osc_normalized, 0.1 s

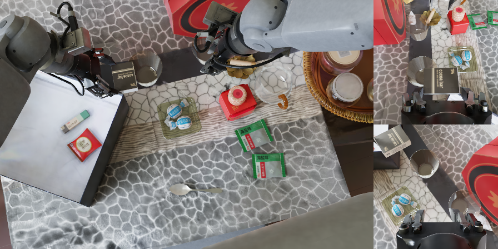R 510 -163 168, 21 27 -94, 78 -62 0, 49. L 537 51 158, -6 -46 -88, -99 12 1, 70. Camera 124 11 1200, 24 -8 -97, -31 -95 0

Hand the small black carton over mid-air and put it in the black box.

[0.015, -0.075, -0.026, -0.010, -0.001, -0.037, -0.09, 0.015, 0.080, 0.007, -0.002, -0.001, 0.082, -0.23]
